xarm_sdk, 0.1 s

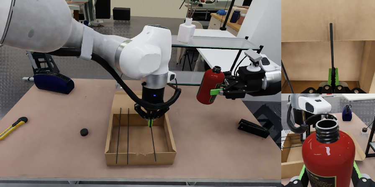R 421 -262 221, 9 97 -24, 100 -9 0, 70. L 337 -39 98, -15 0 -99, 4 -100 0, 3. Camera -54 20 554, 78 -3 -62, 0 -100 4
right.set_servo_cartesian([421.3, -261.7, 220.7, -179.4, -76.0, 84.2])
right.set_gripper_position(679)
left.set_servo_cartesian([337.2, -39.2, 98.2, -179.9, 8.9, 2.1])
left.set_gripper_position(27)

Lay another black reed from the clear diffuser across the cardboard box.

right.set_servo_cartesian([421.3, -261.8, 220.9, -179.5, -76.0, 84.3])
right.set_gripper_position(286)
left.set_servo_cartesian([338.6, -40.9, 89.9, -180.4, 8.8, 1.9])
left.set_gripper_position(0)
